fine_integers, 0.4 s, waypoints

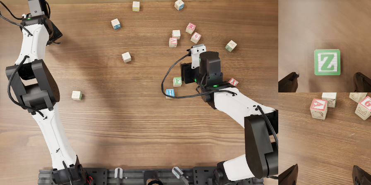R 412 -158 77, 72 19 -67, 22 -97 -4, 59. L 550 420 47, 33 33 -88, 68 -73 -2, 58. Camera 25 27 895, 32 1 -95, -1 -100 -1
41197,-15782,7709,-27443,-2794,-12074,5923,55048,41972,4738,-26775,-10390,-6519,5844

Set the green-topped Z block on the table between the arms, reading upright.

46176,-17834,8709,-26738,-5299,-11214,5954,55458,42968,4538,-26613,-10559,-6826,5920
